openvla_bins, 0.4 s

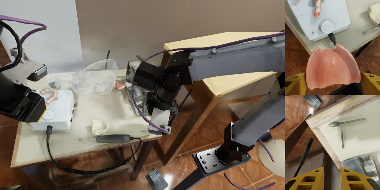R 52 74 612, -14 56 82, -98 -20 -2, 15. L -278 34 397, -8 47 88, 95 31 -8, 60. Camera 549, 16 -65 -74

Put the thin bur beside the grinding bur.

152 112 116 105 159 172 39 150 133 147 123 162 164 154
